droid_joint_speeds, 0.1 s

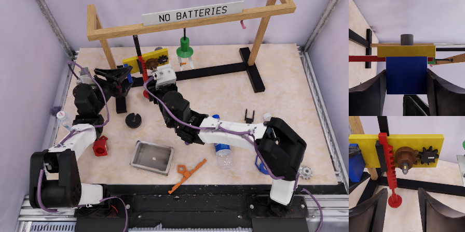R joints 60 106 75 33 41 -2, 367 103 273, 95 33 1, 33 -95 0, 42. L joints 1 78 37 41 27 -90, 404 205 265, 90 -43 0, 1 0 100, 50. Camera -157 16 960, 49 4 -87, 1 -100 -4

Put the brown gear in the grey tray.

[-0.18, 0.29, 0.43, -0.20, -0.19, 0.01, 0.52, 0.00, 0.00, 0.00, 0.00, 0.00, 0.00, 0.91]
